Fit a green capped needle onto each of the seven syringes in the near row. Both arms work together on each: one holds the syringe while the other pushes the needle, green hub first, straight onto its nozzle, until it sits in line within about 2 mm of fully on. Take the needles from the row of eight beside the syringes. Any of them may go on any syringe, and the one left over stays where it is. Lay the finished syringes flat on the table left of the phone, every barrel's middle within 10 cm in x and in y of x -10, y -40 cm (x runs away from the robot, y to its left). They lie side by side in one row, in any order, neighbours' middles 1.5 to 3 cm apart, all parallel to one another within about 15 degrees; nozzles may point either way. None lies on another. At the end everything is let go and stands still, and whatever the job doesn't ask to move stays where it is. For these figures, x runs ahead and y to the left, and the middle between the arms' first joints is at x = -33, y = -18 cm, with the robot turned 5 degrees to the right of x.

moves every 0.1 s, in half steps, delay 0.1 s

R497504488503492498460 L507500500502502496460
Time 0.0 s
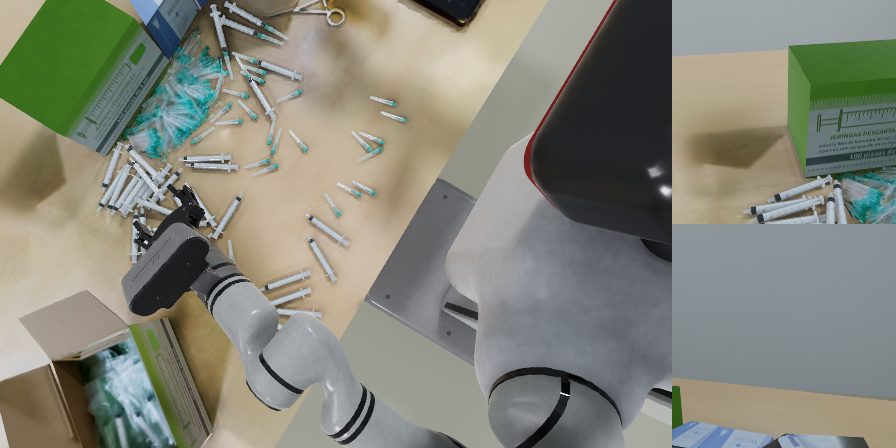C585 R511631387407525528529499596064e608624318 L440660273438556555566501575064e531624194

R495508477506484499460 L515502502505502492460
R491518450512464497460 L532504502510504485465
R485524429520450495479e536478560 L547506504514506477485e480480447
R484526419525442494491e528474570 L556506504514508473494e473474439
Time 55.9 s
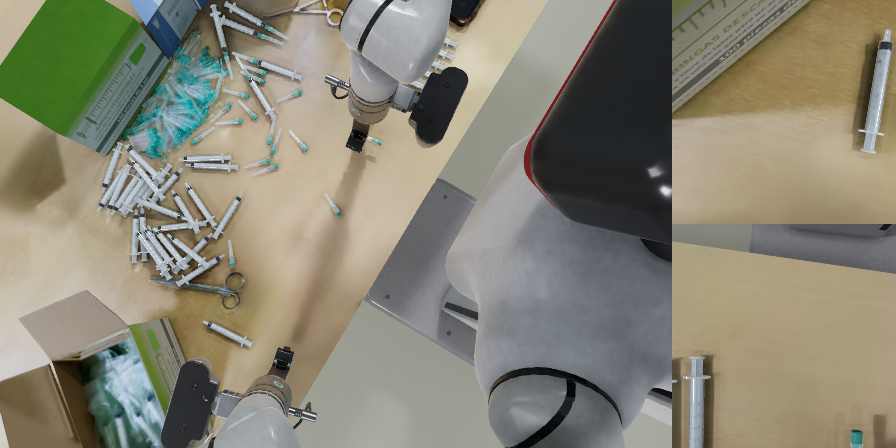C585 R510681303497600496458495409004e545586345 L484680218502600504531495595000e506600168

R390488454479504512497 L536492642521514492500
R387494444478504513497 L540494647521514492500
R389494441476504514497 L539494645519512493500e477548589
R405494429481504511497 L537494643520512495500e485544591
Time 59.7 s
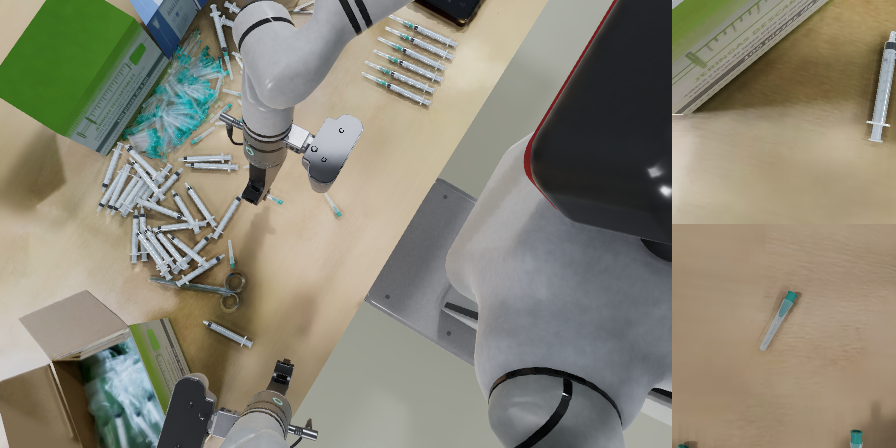C585 R475678280483595474457469415004e535586324 L483676208500600500528499596016e510597163

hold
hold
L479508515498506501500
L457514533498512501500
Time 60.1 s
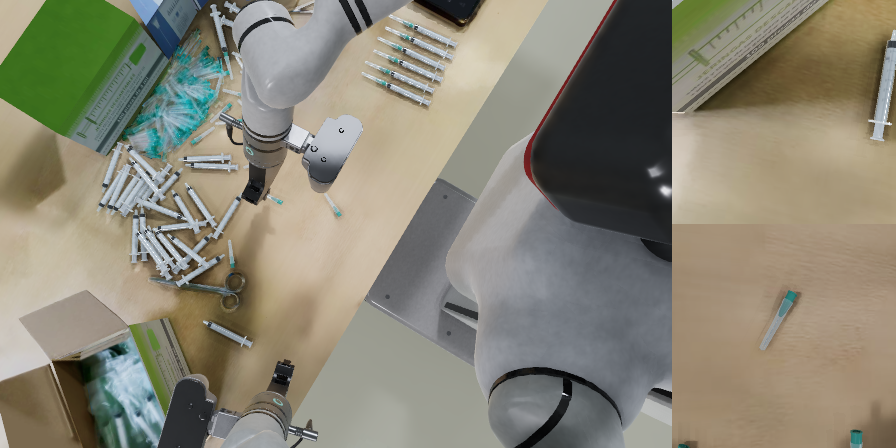C585 R475678280483595474457469415004e534585324 L482677208501600499529500596016e507598165

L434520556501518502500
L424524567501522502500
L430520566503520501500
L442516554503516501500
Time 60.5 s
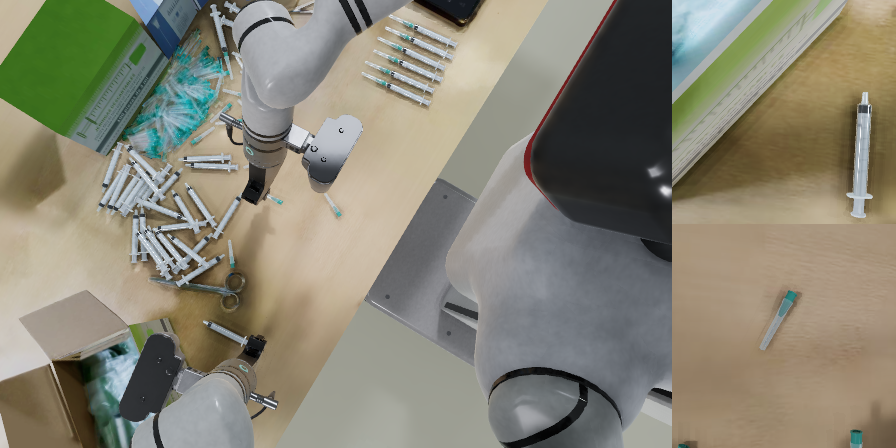C585 R475678280483595474457469415004e534585324 L468681219500600499542500591016e497600174

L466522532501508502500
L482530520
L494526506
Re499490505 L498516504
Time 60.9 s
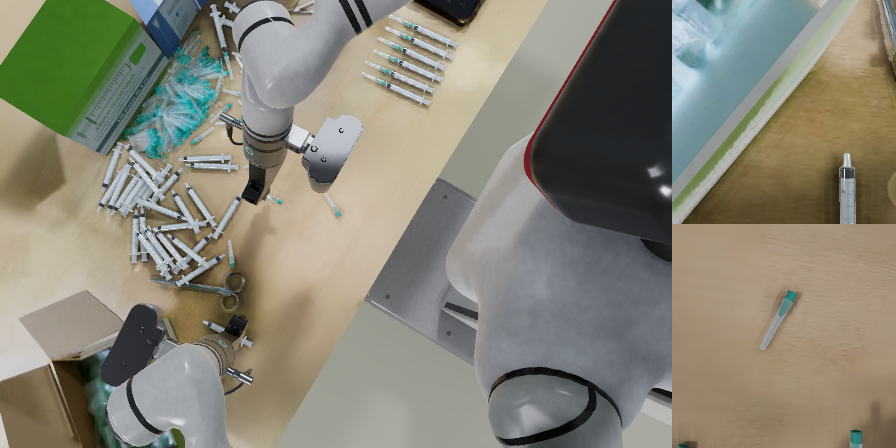C585 R475678280483595474457469415004e534585324 L463687223500600500545500590017e493602180

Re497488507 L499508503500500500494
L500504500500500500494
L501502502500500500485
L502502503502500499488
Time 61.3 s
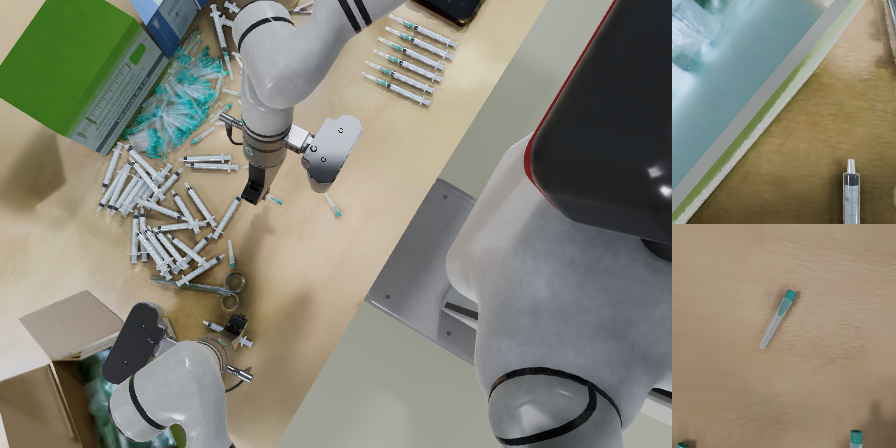C585 R475678280483595474457469415004e534584324 L463687223499600500544501590008e493602180

L502482503502500499492
L502462503500500500492
L527458537505500497492
L554464575513502494492
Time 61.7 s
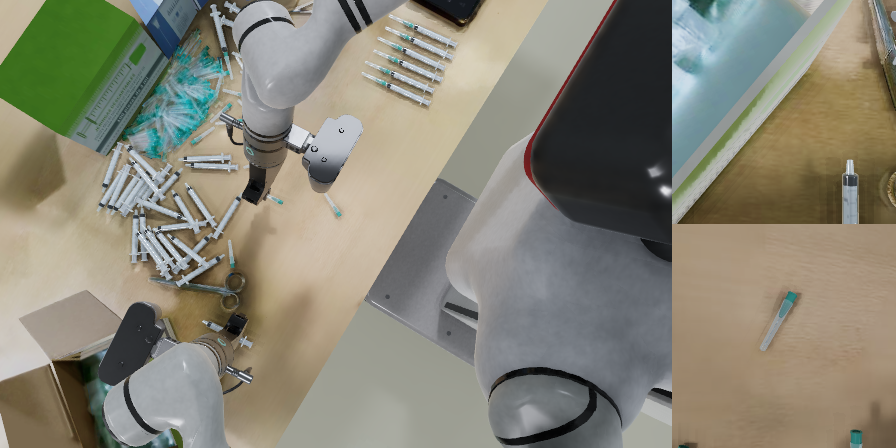C585 R475678280483595474457469415004e534584324 L467681229501600503544497590008e493603182

L577480601518504491492
L580492606520502490492
L584496608520502490492
L582496609518502491492
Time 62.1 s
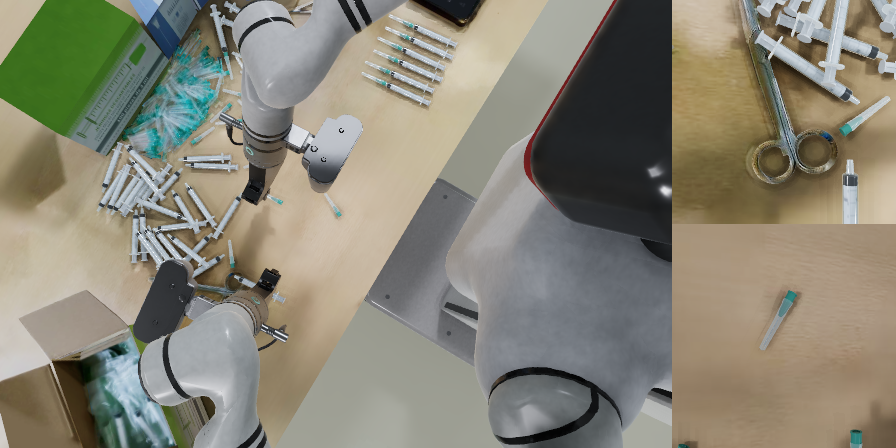C585 R475678280483595474457469415004e534584324 L483679250507598516543482588008e494608188

Re498490504 L581496607518504491492
Re498488504 L577494605518504491492
L556494578515502493493e523532542
L539496553511502496492e521524531
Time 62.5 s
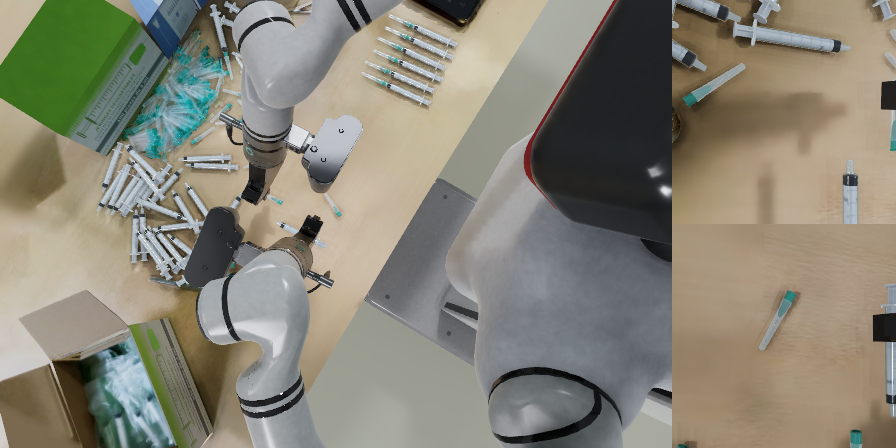C585 R475678280483595474457469415004e534583324 L496678267513596526544471585008e497614196

L519500524
L507500508
hold
hold
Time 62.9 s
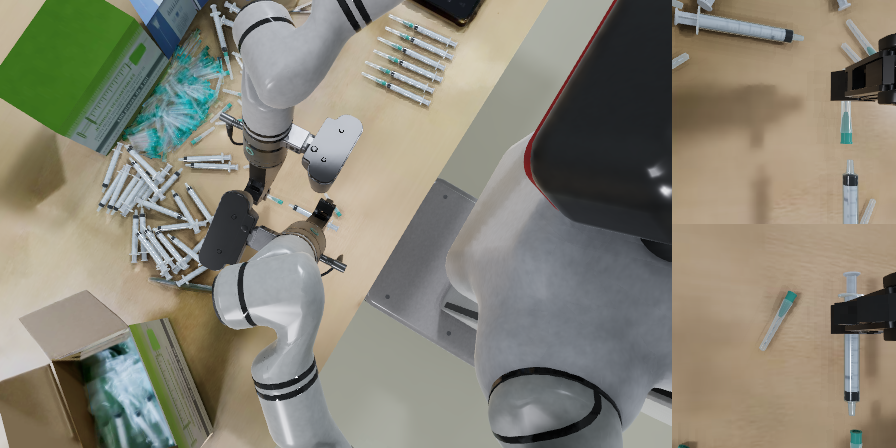C585 R475678280483595474457469415004e533583324 L499678270514595528544469584008e499616198

hold
hold
R504500500
R510500501
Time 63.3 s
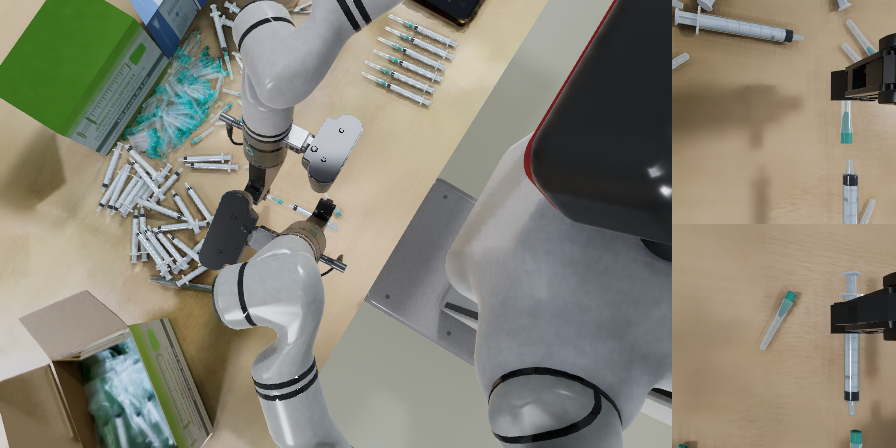C585 R475678279483595474457469415004e534582324 L499678270514595528544469584008e499616198

R510502501
R505502501
R508500498
R510500497
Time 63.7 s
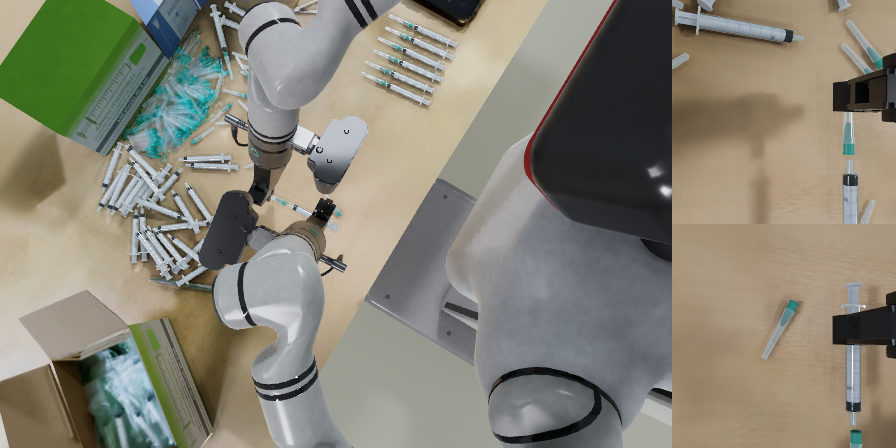C585 R477678279483595474457469415004e534582326 L499678270514595528544469584008e499616198

R513500494
R515500491
R510502494
R506500494
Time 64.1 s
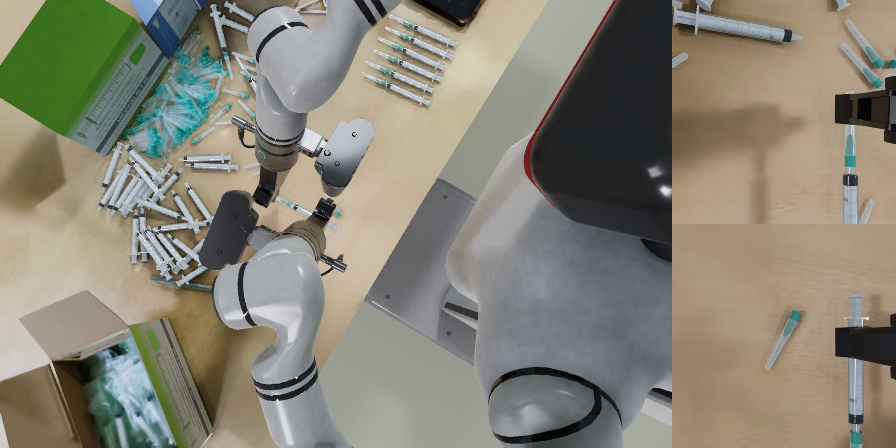C585 R479678278483595474457469415004e534582328 L499678270514595528544469584008e499616198

hold
hold
R502500499 L500500500500500500514
R500500500 L500498500500500500510
L498490497500500500507
